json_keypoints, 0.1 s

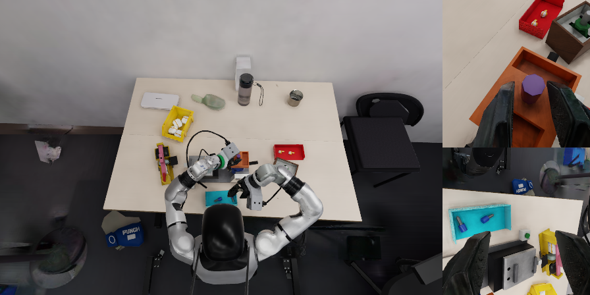R 175 -47 236, -27 57 -77, 0 80 60, 56. L 359 -75 168, 37 -73 -57, -89 -46 1, 28. Camera 2 0 1058, 41 0 -91, -4 -100 -2
{"right": {"points": [207.1, -115.8, 328.6, 175.1, -77.3, 213.1, 174.8, -16.5, 258.3]}, "left": {"points": [314.9, 12.9, 236.5, 338.1, -86.1, 168.5, 380.4, -64.4, 168.0]}}

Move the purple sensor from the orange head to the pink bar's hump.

{"right": {"points": [207.0, -115.8, 328.8, 175.3, -77.7, 213.1, 174.9, -16.3, 258.6]}, "left": {"points": [315.5, 12.5, 235.3, 348.7, -80.7, 166.4, 369.8, -70.1, 166.3]}}
